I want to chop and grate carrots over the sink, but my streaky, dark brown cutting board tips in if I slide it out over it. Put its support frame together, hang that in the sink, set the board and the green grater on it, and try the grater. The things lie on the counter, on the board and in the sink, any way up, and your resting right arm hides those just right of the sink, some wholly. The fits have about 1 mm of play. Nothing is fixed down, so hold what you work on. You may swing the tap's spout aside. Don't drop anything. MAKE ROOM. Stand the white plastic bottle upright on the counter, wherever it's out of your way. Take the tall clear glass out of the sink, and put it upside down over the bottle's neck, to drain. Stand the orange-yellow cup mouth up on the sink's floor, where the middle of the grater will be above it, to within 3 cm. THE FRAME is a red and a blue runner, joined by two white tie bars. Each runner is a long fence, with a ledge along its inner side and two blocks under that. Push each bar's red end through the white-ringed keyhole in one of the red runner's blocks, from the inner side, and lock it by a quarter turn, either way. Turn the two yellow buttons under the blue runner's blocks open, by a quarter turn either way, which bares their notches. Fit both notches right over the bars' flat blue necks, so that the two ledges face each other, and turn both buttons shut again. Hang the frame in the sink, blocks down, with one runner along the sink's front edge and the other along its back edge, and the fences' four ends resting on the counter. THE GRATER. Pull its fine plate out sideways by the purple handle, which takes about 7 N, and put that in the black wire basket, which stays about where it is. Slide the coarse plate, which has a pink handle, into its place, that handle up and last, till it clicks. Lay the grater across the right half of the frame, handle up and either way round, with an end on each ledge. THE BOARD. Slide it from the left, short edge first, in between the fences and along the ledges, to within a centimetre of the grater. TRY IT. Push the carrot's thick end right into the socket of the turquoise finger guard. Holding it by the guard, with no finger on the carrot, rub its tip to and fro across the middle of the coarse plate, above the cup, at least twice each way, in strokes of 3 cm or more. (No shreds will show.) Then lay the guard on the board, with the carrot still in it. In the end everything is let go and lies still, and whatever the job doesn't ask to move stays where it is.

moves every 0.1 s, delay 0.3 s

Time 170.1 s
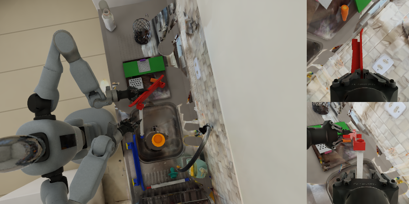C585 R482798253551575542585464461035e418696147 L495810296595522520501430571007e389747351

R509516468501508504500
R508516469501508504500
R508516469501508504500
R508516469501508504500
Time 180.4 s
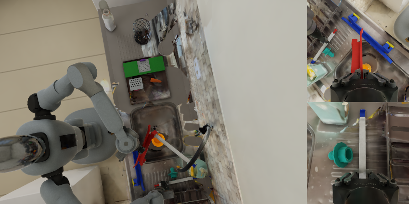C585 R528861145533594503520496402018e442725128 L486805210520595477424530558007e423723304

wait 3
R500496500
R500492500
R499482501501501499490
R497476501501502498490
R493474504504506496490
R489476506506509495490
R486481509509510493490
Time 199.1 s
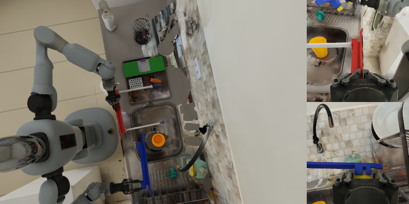C585 R488825154599492512513518403042e353797086 L443837265509566426402492480007e358765361

R501498532489492491490 L494505464
R495503533487491495490e491517514 L494505464
R490507532487490498490e484512514 L494505463
R489508527489491499490 L494505463
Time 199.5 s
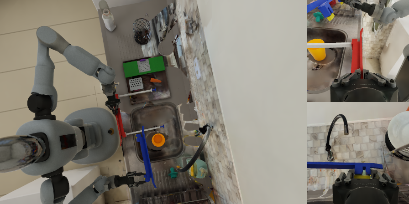C585 R492822166595476519521507403042e354816095 L442838256510566426402492480007e362763360

R489511525489489499490 L493505463500501501494
R489514525489487499490e498498499 L493505463
R492511517492490499490e493504506 L494505464
R497505508496495499490 L494505464
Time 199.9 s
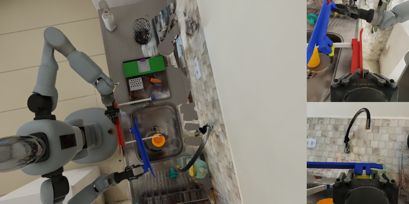C585 R489827178591480536535489407042e351819098 L441840241510566425402492480007e373760359

R499498505498497499490 L494506464
R499495503e492508509 L494505467
R499492502e487512514 L496503479
R500492500 L497506484
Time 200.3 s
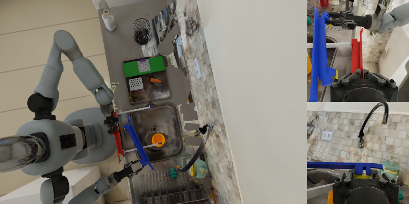C585 R487833184586486549546480413042e350819098 L439842227510566425403491480007e386759355

R500492501 L499508486
R499492502 L497508486
R499493502e490510512 L500508492
R499494502e489512515 L500509496
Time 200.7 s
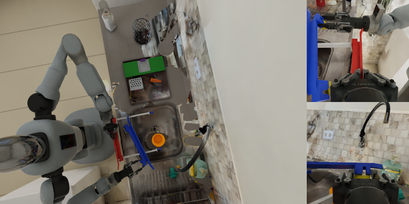C585 R487833185586486549546479414042e348822101 L437845218509566426402491480007e395759351

R500495500 L502509499
R500497501 L502507500
L502506500
Re491509513 L502507500
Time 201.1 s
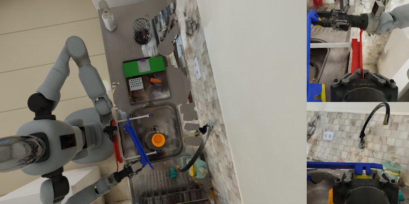C585 R487832185586485549546479414042e346824104 L436848215508566425402491481007e399760349

Re490510514 L502507500
L502506500
L502504500
L501502500
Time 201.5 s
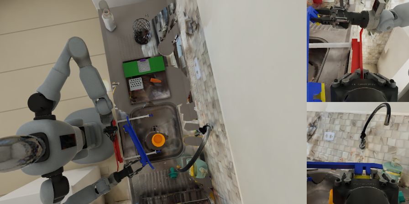C585 R487832185585485550547479414042e345825105 L437850215508566425402491481007e400761349

L501501501
L501501501
L501501501
L501502501
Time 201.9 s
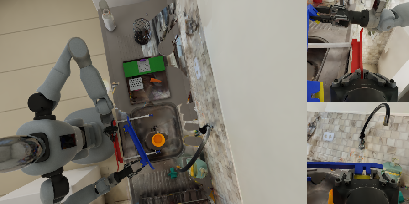C585 R487832185585485550546479414042e344826106 L437851215509566425402491481007e400762349

hold
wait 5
L500500500500501501515
L500500500500501501515
L501500500500500500513
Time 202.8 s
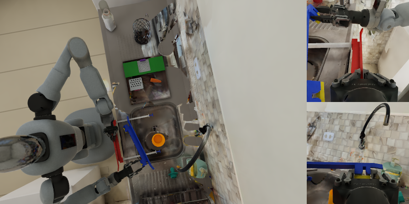C585 R487832185585485550546479414042e343826107 L437851215509566425402491481007e401762349

hold
L498499499
L498499499
hold
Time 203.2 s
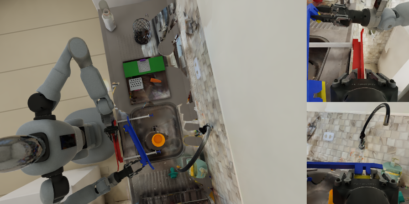C585 R487832185585485550546479414042e343826107 L438852215508566425402491481021e401762348

R499499500 L499496503
R498498499 L499494507
R498498499 L502487512
R498499499e495501504 L504482515500499501500
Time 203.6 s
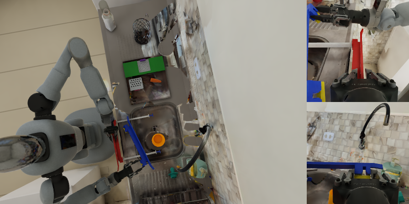C585 R487832185585485550546479414042e343826107 L437851215508566425402491481021e400762349

Re495503506 L512477512498497504500
L519475509497496506500
L529476508496494506500
L533477506496493506500
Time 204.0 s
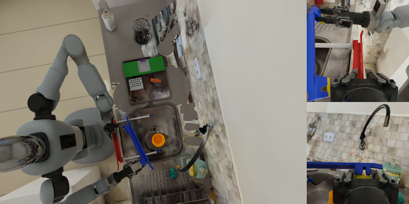C585 R486831185585485550547479414042e342826107 L437846219507566425403488481021e395759351

L535481506495493507500
L536482505494494507500
Re496504507 L538486506493493507500
Re495505507 L538488506492493508500
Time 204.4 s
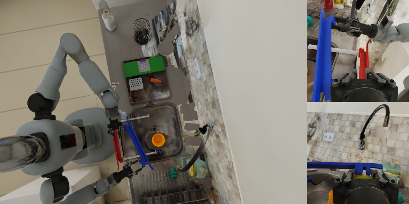C585 R486831185585485550546479414042e342826109 L446836221505561421406476475021e394758352

L537492506491493507500
L535496506492494505500
L526499505495495504500
L522500504495496503500
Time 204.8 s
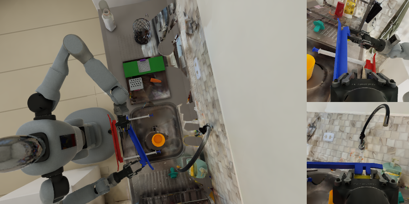C585 R486831185585485550546479414042e341827110 L459830222506553415412463471021e397758350

L518501503495497503500
L516504504496497503500
Re497504507 L513502503497497502500
Re496505507 L511501502498498501500
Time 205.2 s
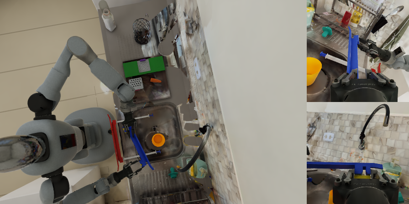C585 R486831185585485550546479414042e340827110 L469829224508545411416455470021e400761349

L508500501
L507500501498499501500
L507501502498498501500
L508503502498498501500
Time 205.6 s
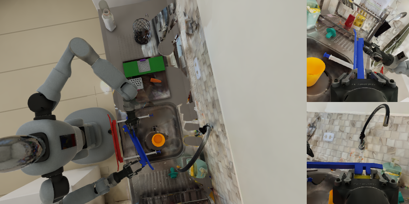C585 R486831185585485550546479414042e340828112 L473830224509542410418451469021e402763348

L508502502
L505502501
L503500501
Le502495498
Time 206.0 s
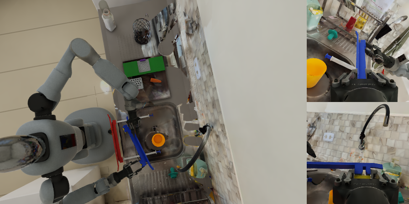C585 R486831185585485550546479414042e340828112 L475830225510540409419449469021e403764347

Le502495498
hold
hold
hold
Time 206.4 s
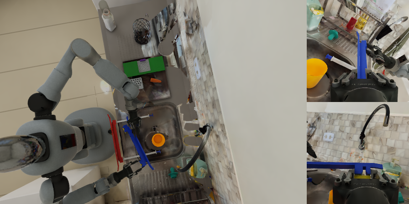C585 R486831185585485550546479414042e340828112 L476830225510539409420449469021e404764347

hold
hold
hold
hold
hold
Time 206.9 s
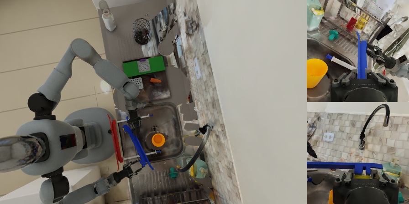C585 R486831185585485550546479414042e340828112 L476830225511539409420449469021e404763347

L502503495499500501500
L505506491498500502500
L505510487498500502500
L505509488498500502500
L504507489
L503505491e511496492
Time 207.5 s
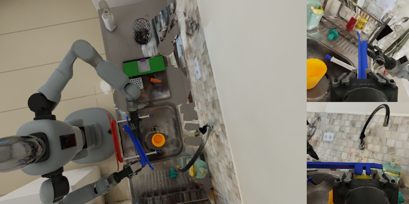C585 R486831185585485550546479414042e340828112 L477832223510538408420448470021e406764345

L502504492e509494492
L501504494
L501503495
L501502496
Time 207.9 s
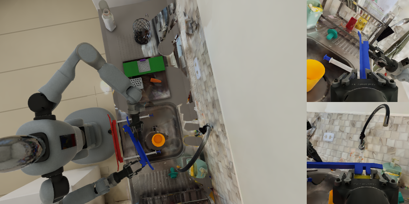C585 R486831185585485550546479414042e340828112 L478834218509537407421446471021e411765342

L501503495
L501503494
L500503494e506495494
L500501497500500500479e504494496
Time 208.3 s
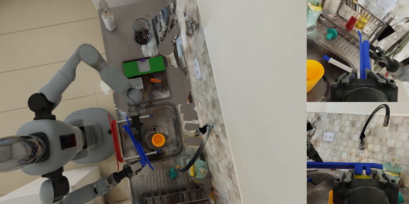C585 R486831185585485550546479414042e340828112 L479835216509537408421446471021e413764340

L500501500500500500479
L500500500500500500488
L500500500500500500494
L500500501500500500494
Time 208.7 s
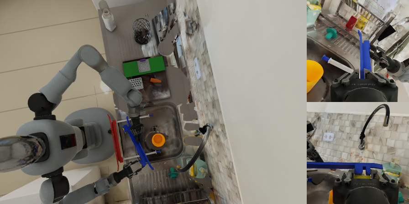C585 R486831185585485550546479414042e340828112 L479836214509537408421446471010e414763339

L500500501500500500494
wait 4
R500500500501500500521
R500500500501500500521
R500500500500500500519
R500502500500500501507
hold
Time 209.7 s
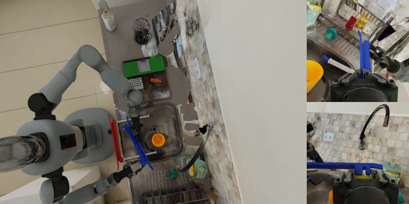C585 R486830185585484550546479414049e340828112 L479836214509537408421446471007e414763339

hold
hold
hold
R496501498
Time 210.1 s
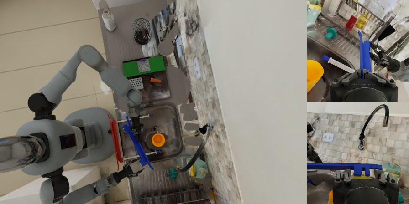C585 R486830184586484549546480414061e339828112 L479836215509537408421446471007e414763339

R492502496
R487502490
R483502486500499500500
R489499483499498499470
R497495481499497498470
R509489478499496497460 L501499498498500502494e505496495
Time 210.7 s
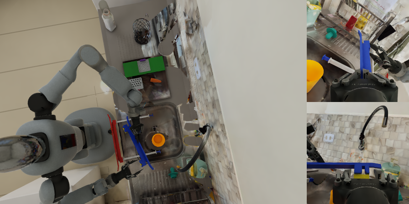C585 R482831182585484550547480414061e337825111 L479836215509537408421446471007e414763339

R517490475498495497462 L502498497497501505494e507497493
R521488475498495496472 L504498495495502509494
R521489477498496496488 L506496493492501511494
R514495485498499498500 L505500496495500507494
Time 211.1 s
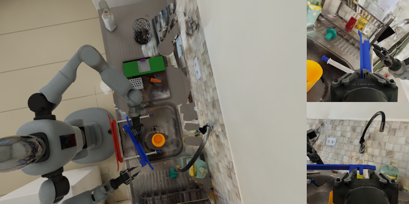C585 R482827176582482555551479417021e337820106 L479835214508535407422444472007e415763338

R509498489499500499500e505505501 L505499495494501509494
R507498490499499499500e503506503 L506494492491502513494e516507483
R507498490 L508495490490502515494e520509479
R505501493 L509497493490501515494
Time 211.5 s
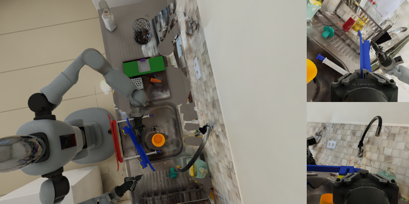C585 R487822170577479560555475420000e344818100 L480834212502528404430432479007e419766334

R502503497 L508498493490501514494
R502503497e498507507 L507498493492501513494
R502503497e497509508 L506497494494501509494e514500481
R503502495 L505497495495501507494e514495481
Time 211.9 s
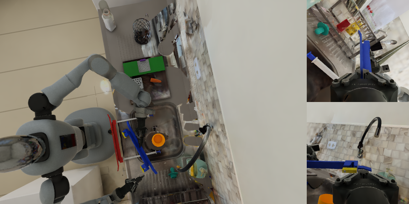C585 R488821168577478560555474421000e345819101 L482831208496512401446416492007e425770328

R502502497 L503500496496501506494
L504499497495501507494
L503500496496501507494e509502485
Re497508509 L503499495496501506494e510498484
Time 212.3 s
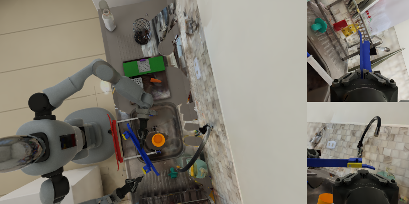C585 R489822168577479560555474421000e344821102 L484829206493502400458409501007e430773321

Re496509509 L502498496497501504494
hold
hold
hold
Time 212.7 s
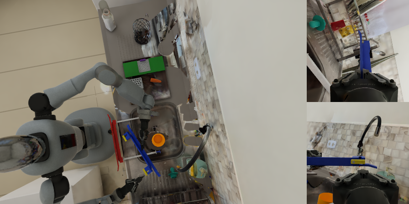C585 R489822168577479560555474421000e344822103 L485828204492495400466406507007e433774317

hold
hold
hold
hold
hold
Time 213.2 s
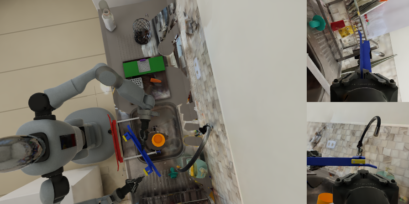C585 R489822167577479560555474421000e344823104 L485828204492494400468406508007e433774316

hold
R504499503
R508498507
R510497509
R510497509
R509496508
